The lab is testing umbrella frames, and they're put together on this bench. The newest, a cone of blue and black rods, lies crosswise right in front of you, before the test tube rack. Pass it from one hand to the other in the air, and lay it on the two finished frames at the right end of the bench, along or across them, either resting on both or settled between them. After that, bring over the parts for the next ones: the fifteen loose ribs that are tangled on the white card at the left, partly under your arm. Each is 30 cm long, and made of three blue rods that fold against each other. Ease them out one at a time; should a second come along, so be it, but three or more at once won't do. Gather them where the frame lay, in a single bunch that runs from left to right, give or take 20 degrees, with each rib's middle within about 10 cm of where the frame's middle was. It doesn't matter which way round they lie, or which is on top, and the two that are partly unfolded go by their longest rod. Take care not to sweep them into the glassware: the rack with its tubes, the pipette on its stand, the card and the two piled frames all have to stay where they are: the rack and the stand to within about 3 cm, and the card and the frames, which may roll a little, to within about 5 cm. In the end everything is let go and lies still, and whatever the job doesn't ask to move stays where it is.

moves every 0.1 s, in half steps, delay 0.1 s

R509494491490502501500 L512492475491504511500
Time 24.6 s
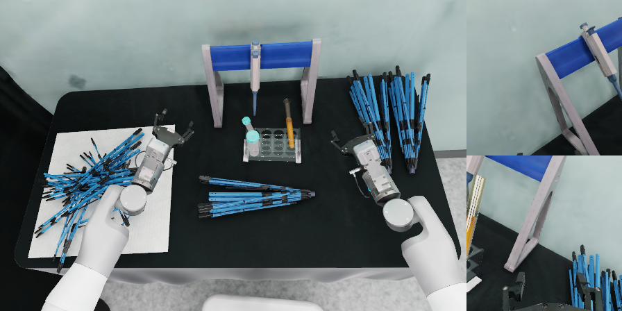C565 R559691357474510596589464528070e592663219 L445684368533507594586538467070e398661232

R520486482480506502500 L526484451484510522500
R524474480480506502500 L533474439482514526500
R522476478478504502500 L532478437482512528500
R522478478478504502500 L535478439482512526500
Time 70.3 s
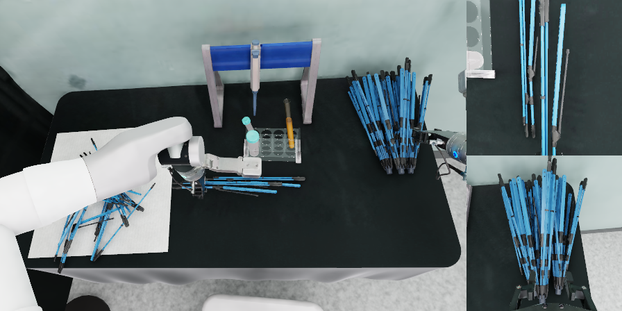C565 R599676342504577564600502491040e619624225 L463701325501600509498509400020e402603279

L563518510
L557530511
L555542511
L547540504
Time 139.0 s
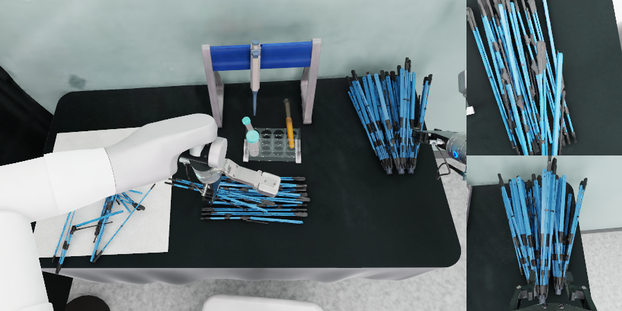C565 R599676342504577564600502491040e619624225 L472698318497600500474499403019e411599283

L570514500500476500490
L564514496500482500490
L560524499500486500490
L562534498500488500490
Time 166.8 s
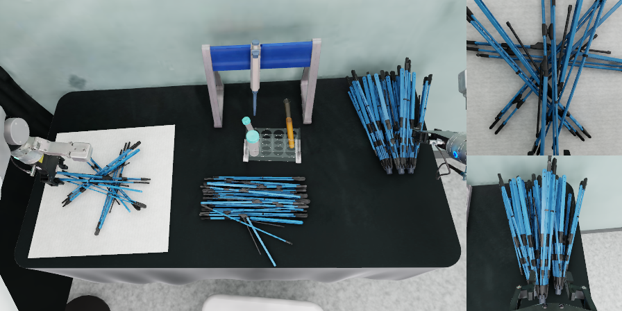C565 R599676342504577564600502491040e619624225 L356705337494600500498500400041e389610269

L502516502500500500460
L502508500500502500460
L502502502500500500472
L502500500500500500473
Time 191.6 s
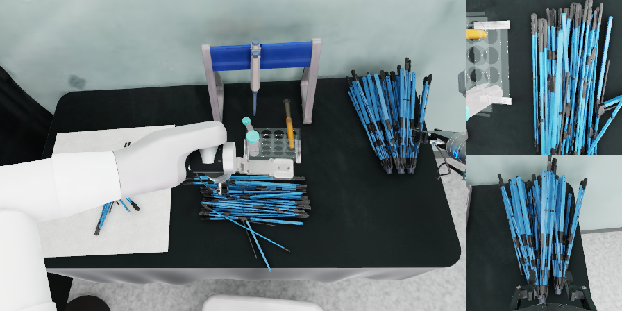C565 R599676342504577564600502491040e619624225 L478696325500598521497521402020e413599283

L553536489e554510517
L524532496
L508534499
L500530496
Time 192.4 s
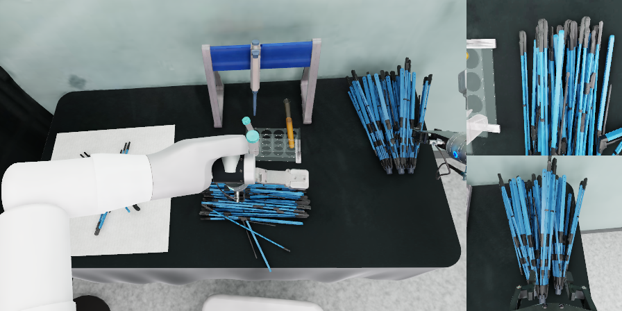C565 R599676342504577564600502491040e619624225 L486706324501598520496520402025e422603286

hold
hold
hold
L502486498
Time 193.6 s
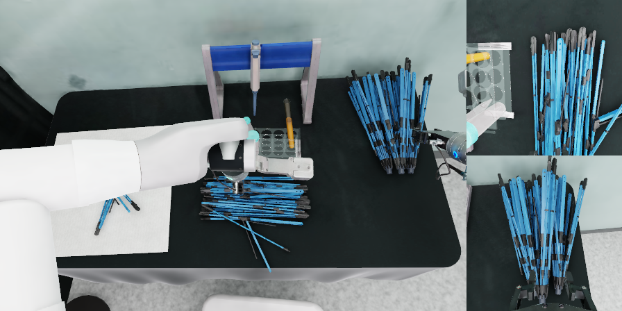C565 R599676342504577564600502491040e619624225 L487692324500598520496520402037e421591285

L495498507502500498500e492500499
L480496528504500496500e480498496
L459494556505500493500e465498489
L433488578505498491500e450496484
L402486591507498491500e438496478
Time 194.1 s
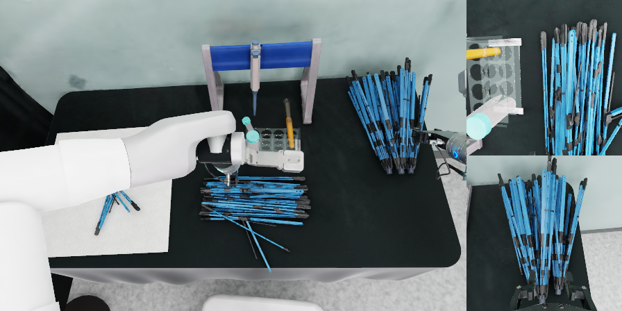C565 R599676342504577564600502491040e619624225 L482691331504597523495523403037e416591284

L370484594508502495500e429496470
L337486583504504502500e424498463
L305488566501504508500e422500457
L281492538497504512500e423502451
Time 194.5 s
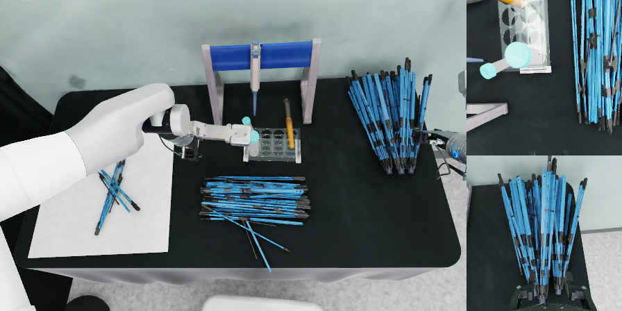C565 R599676342504577564600502491040e619624225 L454688348506596526490526404037e403590277

L266496509492506519500e425502447
L261500480486504523500e433506446
L271502457482502524500e441508447
L292502441480502522500e449508450
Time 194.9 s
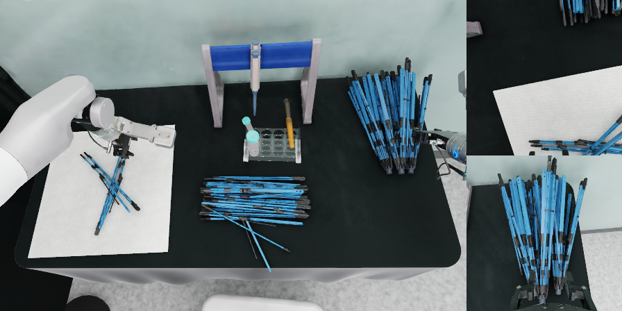C565 R599676342504577564600502491040e619624225 L407688348493598517480516403037e389591268

L325500436482500520500e460508455
L368498442485498515500e471506465
L422498463491498507500e482504480
L471498487e493502493
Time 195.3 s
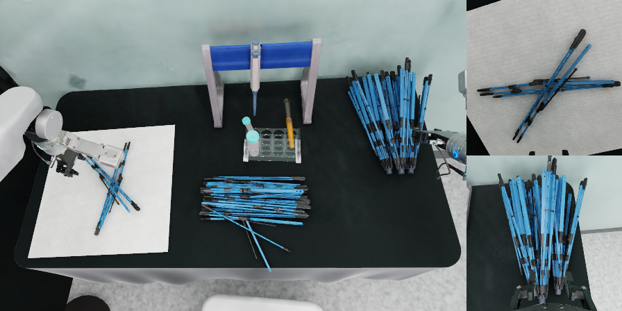C565 R599676342504577564600502491040e619624225 L375688336480598505478501402037e381593260

L494500499
hold
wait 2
L502514504499512492500
L507526509499524484500
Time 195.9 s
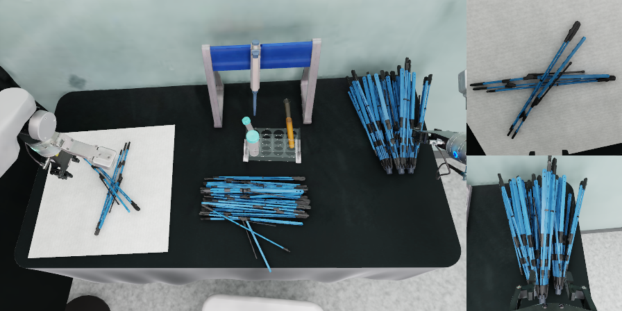C565 R599676342504577564600502491040e619624225 L374688335481598505476500403037e381593259

L505532510498526482500
L505534512499526484500
L507534511499526484500e507536513
L509534511498528482500e509540515
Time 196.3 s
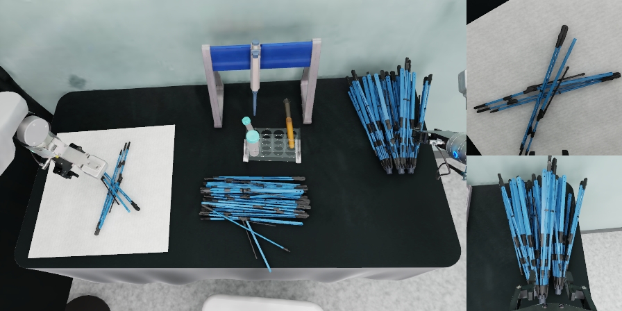C565 R599676342504577564600502491040e619624225 L375694338495600506457504410037e382597261

L509536511498526480500
L505536510498526482500
L507538509499524486500
L505542508499520488500
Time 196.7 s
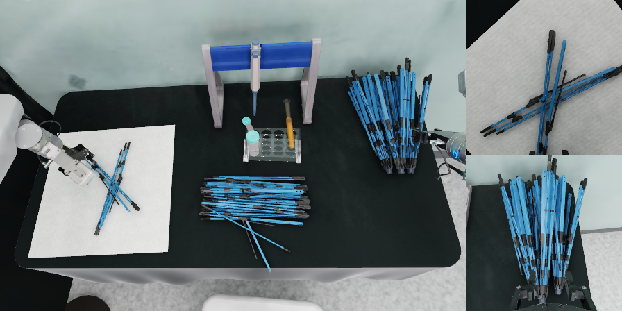C565 R599676342504577564600502491040e619624225 L377701340510599505440510420037e386605266

L509550507499514490500
L506556503497508494500
L508552499
L506548499
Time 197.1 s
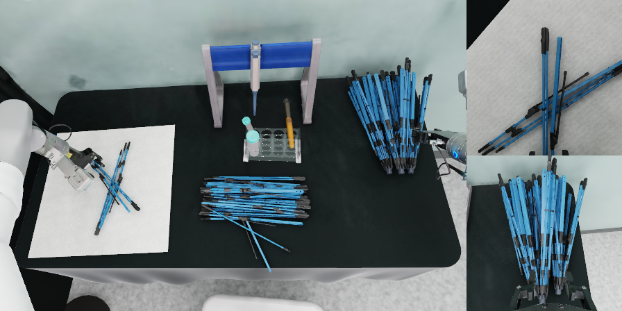C565 R599676342504577564600502491040e619624225 L379711342517598503434514427037e395616273

L506536499
L506530499
L504516500500500500462
L502508498500500500462e500502500
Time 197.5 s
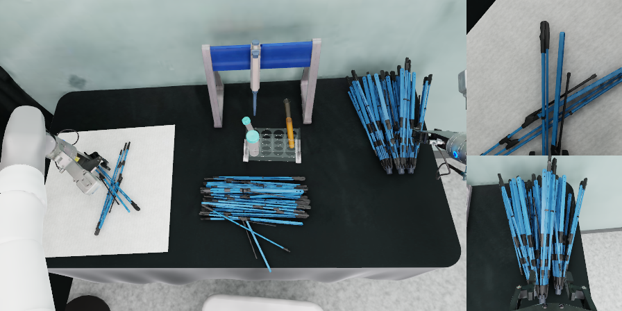C565 R599676342504577564600502491040e619624225 L380716342517598503434514427031e401623275

L500500500500500500475e494494499
L500500500500500500480
L500500500500500500480
L500500500500500500480
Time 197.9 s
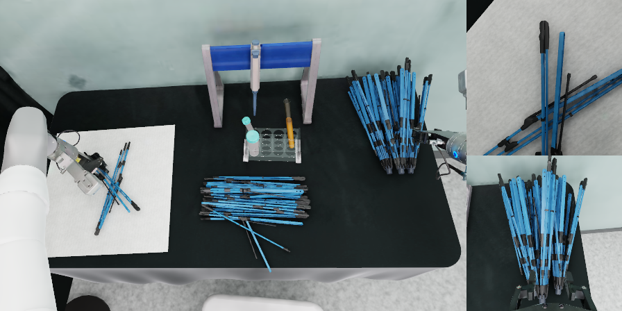C565 R599676342504577564600502491040e619624225 L380717342517598503434514427021e401623275

L500494500
L498486500
L494468501
L494456501
L504446500504500502490
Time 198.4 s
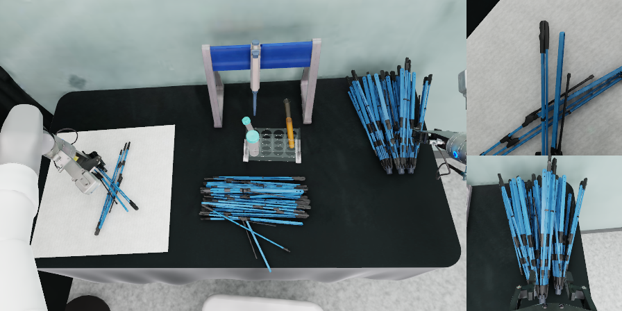C565 R599676342504577564600502491040e619624225 L380713341517599503434513426021e397618273

L512444499507500505490
L532440495507502505490
L545440492507502505490
L565440488508502503490
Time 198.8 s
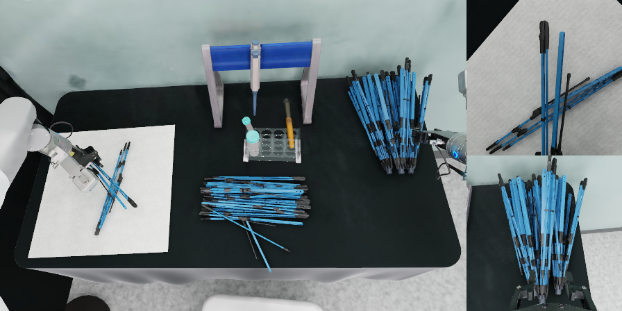C565 R599676342504577564600502491040e619624225 L383703341512599506433512427021e386605267

L577442487508502503490
L551464491
L520486498
hold
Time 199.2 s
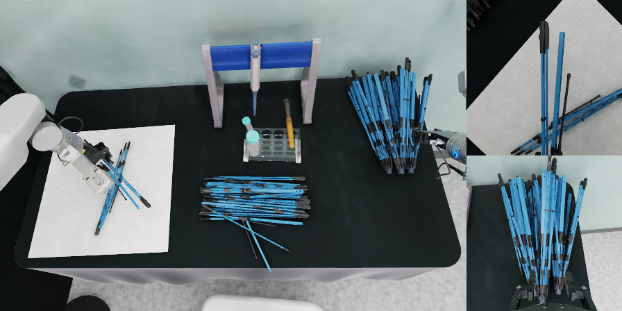C565 R599676342504577564600502491040e619624225 L394694339510599510432514428021e381597260

hold
hold
L528494493500490500490
L557490487502480500490
L573488485502482498490
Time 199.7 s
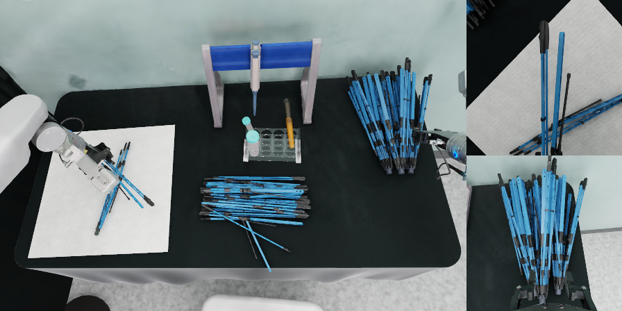C565 R599676342504577564600502491040e619624225 L397694338509599511437514424021e380597259

L573488485502482498490
L573488485502480498490
L573488485502482498490
L571490485502482498490
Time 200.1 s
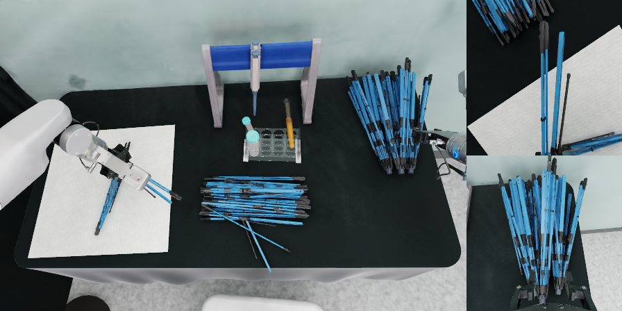C565 R599676342504577564600502491040e619624225 L411692335507599513450515415021e380595258

L575490485502484498490
L573490485502484498490
L575492485502486498490
L575494485502486498490
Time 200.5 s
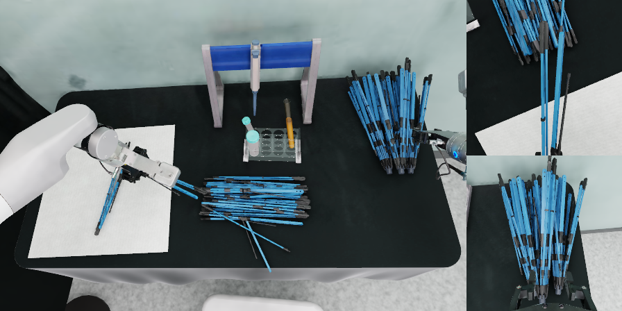C565 R599676342504577564600502491040e619624225 L425690332506599516463517409021e381595260

L573498485502486500490
L573500483502488500490
L577502483500490498490
L575502483500492498490
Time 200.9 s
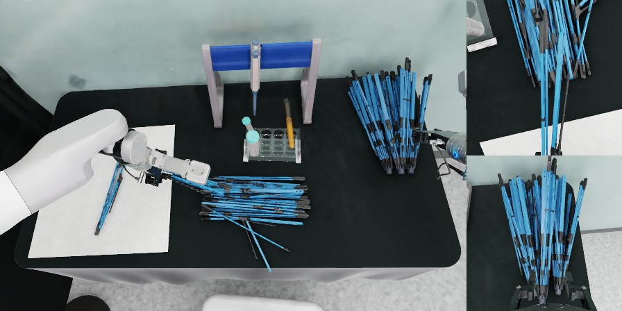C565 R599676342504577564600502491040e619624225 L439689329505598518474518405021e385594265

L573504483500492500490
L575506481500490500490
L575506483502492500490
L575504483502492500490
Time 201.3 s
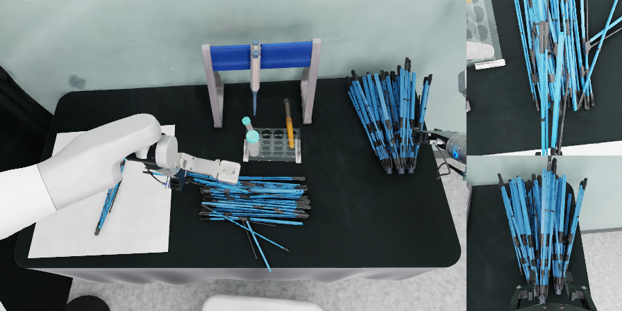C565 R599676342504577564600502491040e619624225 L454689326503598519482519404021e392596271

L577504481500490498490
L575506481500492498490
L573510483500492500490
L575514483500492500490
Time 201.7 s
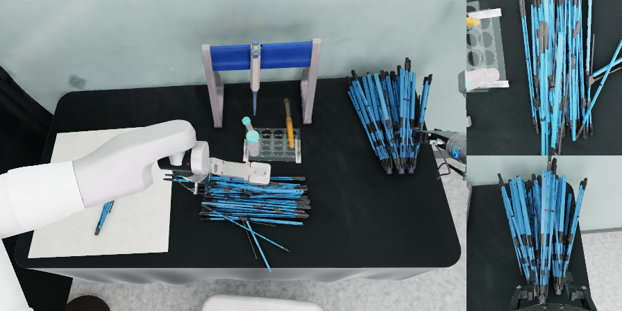C565 R599676342504577564600502491040e619624225 L468690323502598520490520403021e400599277

L569514484500494498490
L565526482500494498490
L563536484e554530523
L557536483498496498490e552522519
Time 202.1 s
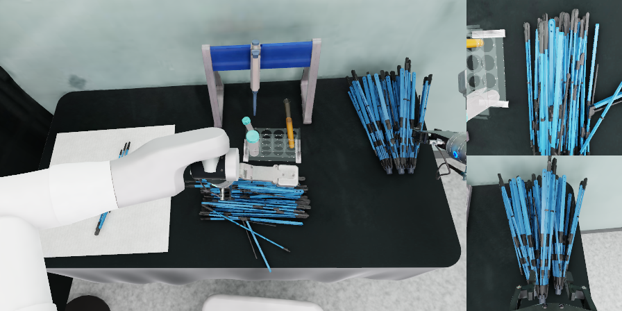C565 R599676342504577564600502491040e619624225 L481694321501598521495521402021e409606282

L528532493
L508536497
L502530498
L502522496
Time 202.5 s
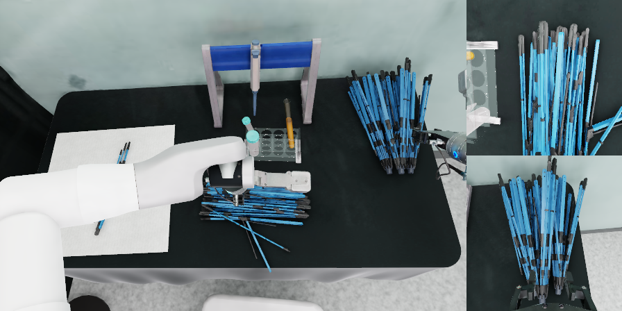C565 R599676342504577564600502491040e619624225 L486701319501598521497521402021e415609284

L502510498500502500514e508492503
L502504498500502500510e508486503
L500498504502500502507
hold
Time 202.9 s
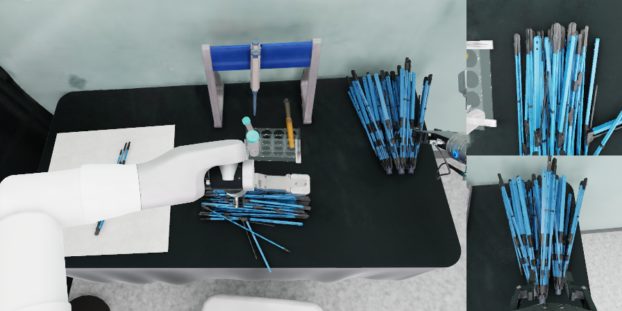C565 R599676342504577564600502491040e619624225 L486702319501598521497521402029e415609284

hold
hold
L502486500
L502470500
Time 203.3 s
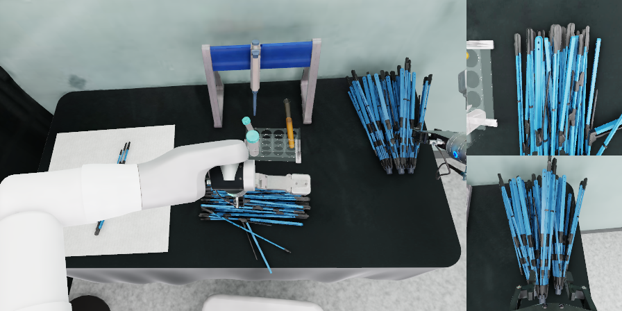C565 R599676342504577564600502491040e619624225 L486702319501598521497521402029e416608284

L502432502500500500508
L498404502500500500508e494418497
L501432508504500498506e498438496
L497476512
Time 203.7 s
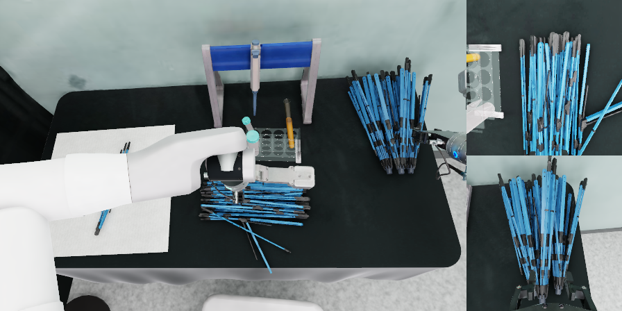C565 R599676342504577564600502491040e619624225 L487689318501598520497520402036e415600284

L496500500
hold
hold
L483500508498496502500e494494499
L440500530498484504500e473490490
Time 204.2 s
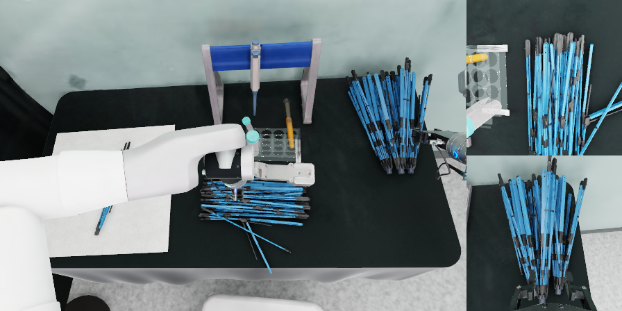C565 R599676342504577564600502491040e619624225 L486688319501598520497520402037e414597284

L383496555498468504500e444486477
L327494564496454504500e418484459
L285492562494442503500e403482445
L259492544492436501500e397486429
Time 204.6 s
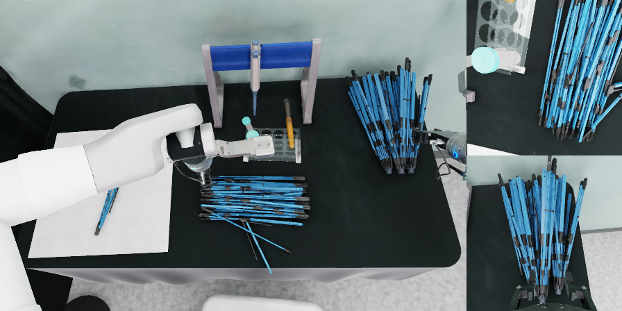C565 R599676342504577564600502491040e619624225 L460688329494598517521518404037e402594278

L247492517492432497500e396492415
L254496486491430493500e403498404
L273502460491432489500e415506401
L308510443493440487500e429512406
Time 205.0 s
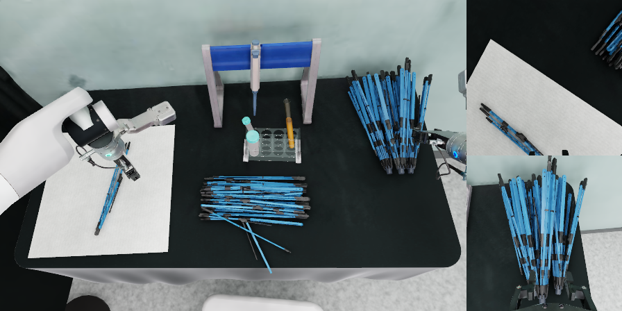C565 R599676342504577564600502491040e619624225 L410687330492600506563510423037e383593261

L348514438495450486500e446514415
L390514444495462488500e464514433
L436510464497478492500e480510460
L477504486500492498500e492504483
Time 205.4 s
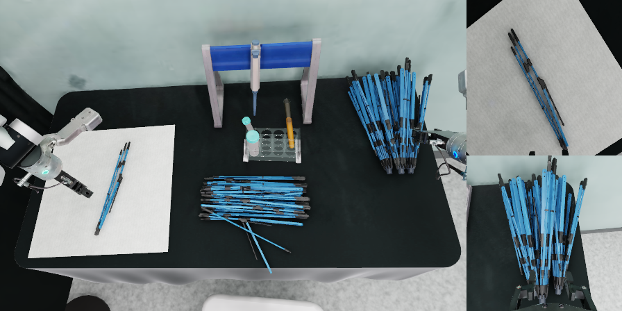C565 R599676342504577564600502491040e619624225 L383689319500600500585500447037e373596246

L496500498
hold
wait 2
L509516515500488500500
L517532529500478500500
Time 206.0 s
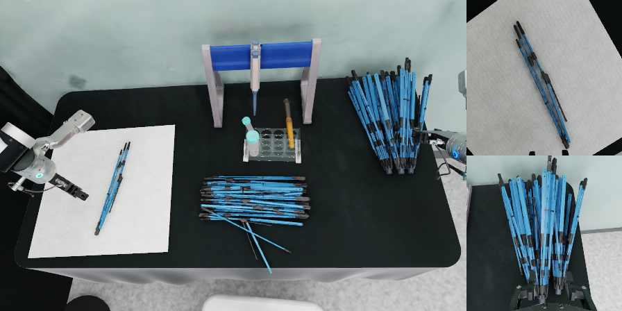C565 R599676342504577564600502491040e619624225 L381690318500600500587500450037e372596246

L521542532498478500500
L521544532498478500500
L519544532498478502500
L519544530498478502500e530512547
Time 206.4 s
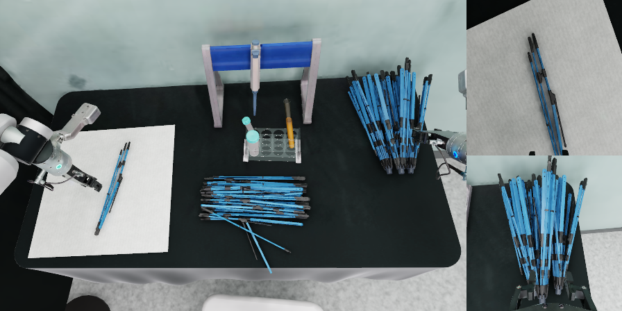C565 R599676342504577564600502491040e619624225 L386698327500600501595500468037e377600255

L518546526500480500500e532508545
L510544525500482502500
L508550517498488502500
L507556511498494500500
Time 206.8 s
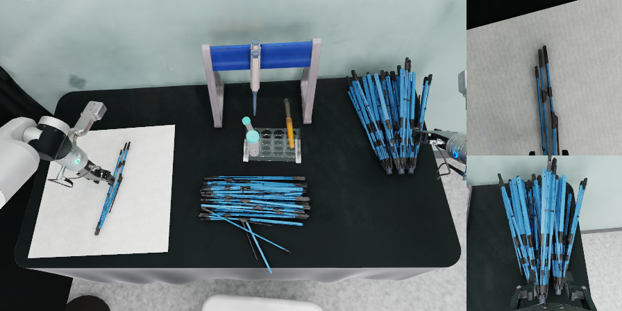C565 R599676342504577564600502491040e619624225 L389706331501600501598500480037e382603261

L502552504
L500546498
L500536498e518502518
L500530496e516498517
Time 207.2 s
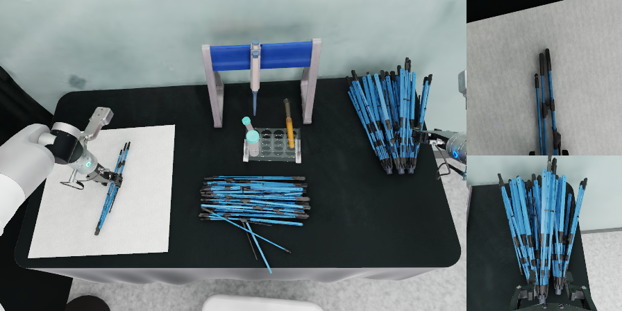C565 R599676342504577564600502491040e619624225 L390716333501600501598499482037e386608266

L494512501500500504463
L498502500500500502462
L500502500500500500475
L500502500500500500475
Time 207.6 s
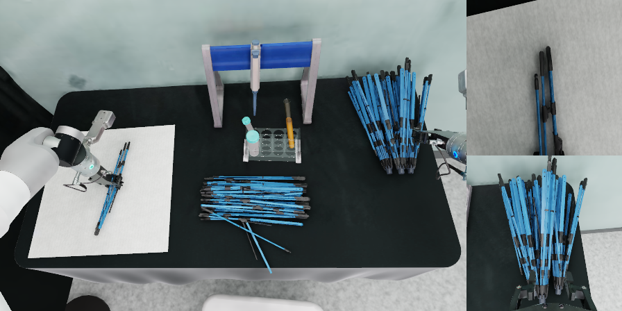C565 R599676342504577564600502491040e619624225 L390718332500600501598500483025e387607267

L500500500500500500475
L502494500
L502486500
L500470500
L498456502
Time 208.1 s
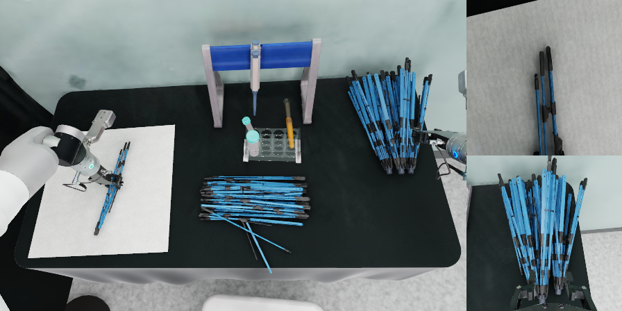C565 R599676342504577564600502491040e619624225 L390717332500600500598500482025e387606267

L510444501
L522438500
L552436497
L572436495e497458494
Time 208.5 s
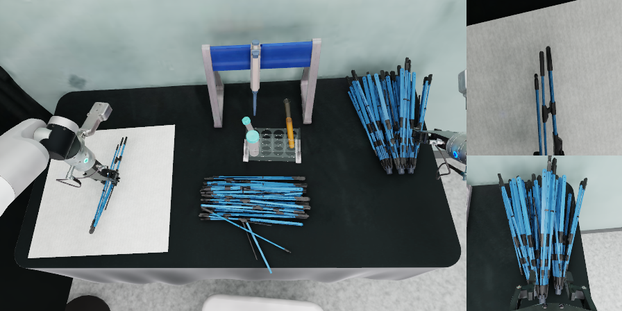C565 R599676342504577564600502491040e619624225 L393706331499600500599500483025e384601264

L550460497e502468500
L512484503
hold
hold
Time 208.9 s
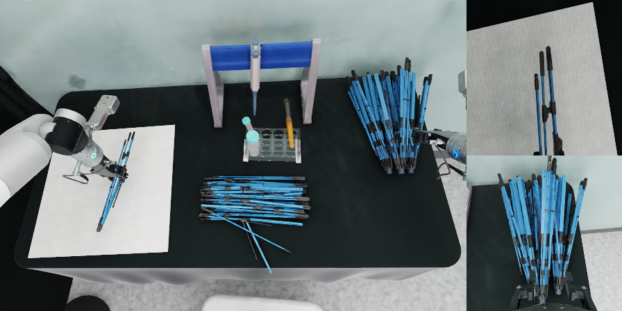C565 R599676342504577564600502491040e619624225 L401700331500600500598500483025e384597263

hold
L524490498500516500490
L550482493500532500490
L566478494498538498490
L566478494498540498490
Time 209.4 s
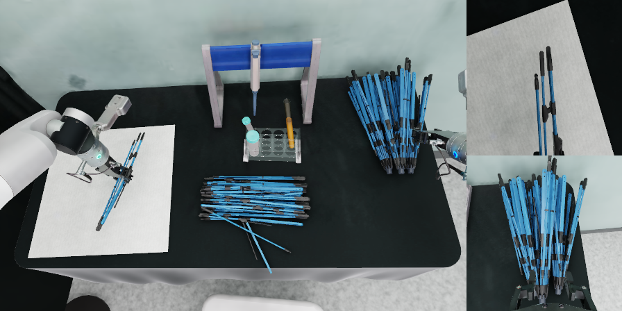C565 R599676342504577564600502491040e619624225 L407698330500600500595500468025e384595264

L566478494500538498490
L566478494500538498490e524466516
L566478494500538500490e528464520
L562478494500540502490
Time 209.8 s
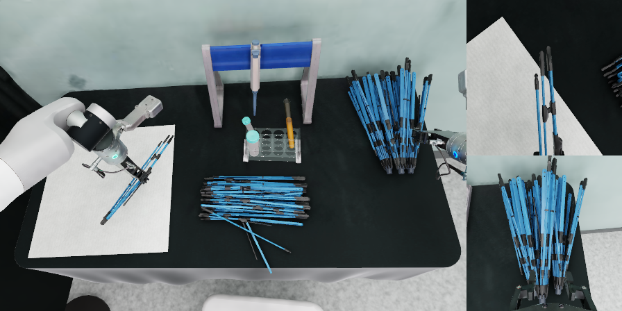C565 R599676342504577564600502491040e619624225 L422693328501600499580499440025e389591267

L568484492500538500490
L572490491500534500490
L550494493500524500490
L550496493498522500490
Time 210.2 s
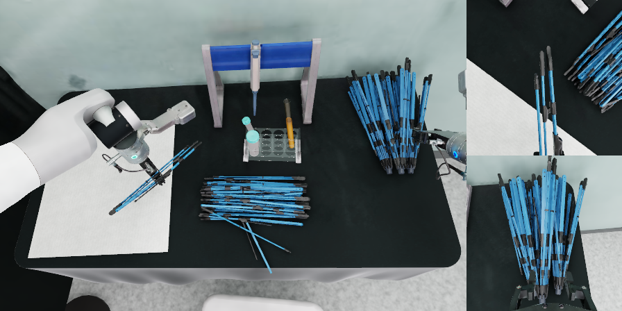C565 R599676342504577564600502491040e619624225 L433691327501600499565499424025e394587271

L562498492498526500490
L562498494500526500490
L562500492500524500490
L568502492500526500490
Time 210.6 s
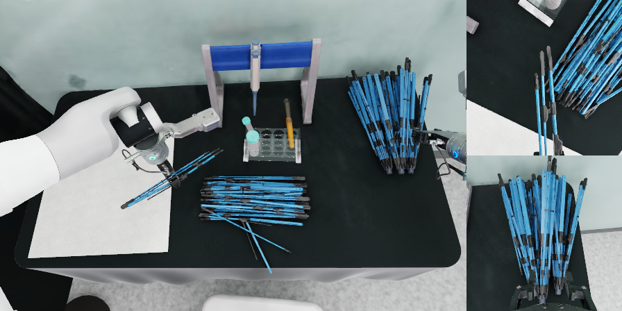C565 R599676342504577564600502491040e619624225 L445690326501600498551498414025e401585275

L570504492500526500490
L569504490498526500490
L571504489498528500490
L568504494500526500490
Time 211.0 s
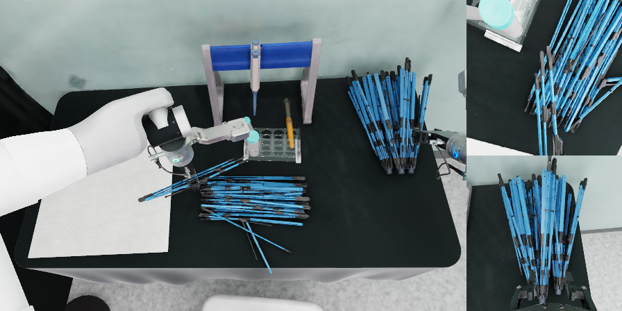C565 R599676342504577564600502491040e619624225 L459691324500600498534498406025e409584279

L568504492500524500490e542508518
L572504491500526500490e546510518
L569504490498526498490
L568508492498524500490
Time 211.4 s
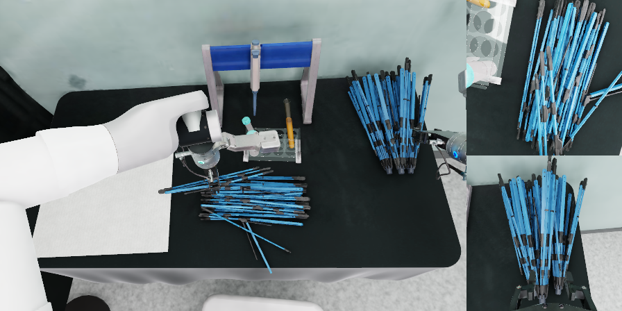C565 R599676342504577564600502491040e619624225 L473691322500600497516497401025e419585283

L570512494500522500490
L565514490500520500490
L559524491500516500490
L562534492500512500490
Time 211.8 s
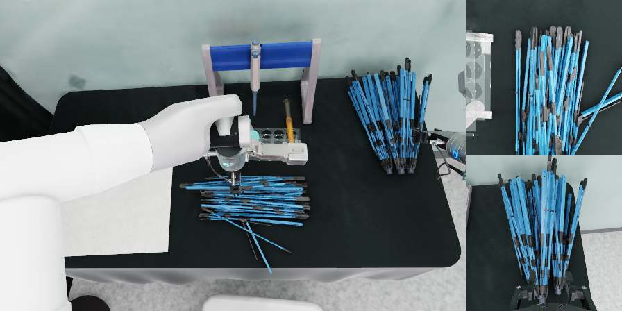C565 R599676342504577564600502491040e619624225 L486694321500600497501497400025e430586286

L553534491498510500490
L530532495e519538508
L508534499e501538506
L502530496
